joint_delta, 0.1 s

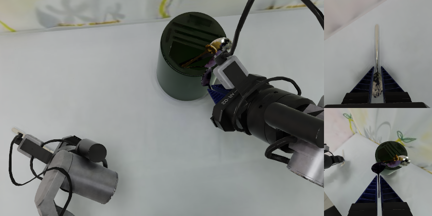R joints -25 -55 17 -143 -51 78 -63, 363 -115 249, 53 45 -72, 60 -80 -5, 10. L joints -4 18 -27 -114 -14 98 5, 292 256 13, 29 40 -87, 82 -57 1, 23. Camera 180 7 1018, 20 -2 -98, -11 -99 0

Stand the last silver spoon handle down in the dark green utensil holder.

R500500500500500500500490 L502500498507498492497499
